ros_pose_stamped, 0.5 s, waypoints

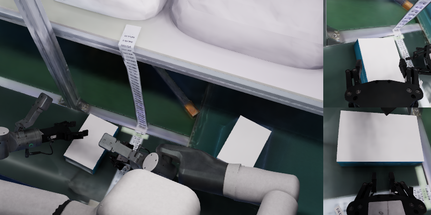R 277 240 33, 16 71 -69, 99 -7 15, 23. L 295 375 77, 66 -53 -53, -30 -83 47, 70. Camera -62 -63 1279, 40 16 -90, 38 -93 0
right_pose: {position: {x: 0.2772, y: 0.2400, z: 0.0334}, orientation: {x: -0.653, y: -0.646, z: -0.332, w: 0.212}}
right_gripper: {position: 0.0232}
left_pose: {position: {x: 0.2950, y: 0.3754, z: 0.0766}, orientation: {x: 0.873, y: -0.042, z: 0.393, w: 0.287}}
left_gripper: {position: 0.0698}

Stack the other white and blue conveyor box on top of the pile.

right_pose: {position: {x: 0.2772, y: 0.2489, z: 0.0213}, orientation: {x: -0.654, y: -0.646, z: -0.331, w: 0.212}}
right_gripper: {position: 0.0240}
left_pose: {position: {x: 0.2790, y: 0.3774, z: 0.0569}, orientation: {x: 0.855, y: -0.039, z: 0.408, w: 0.318}}
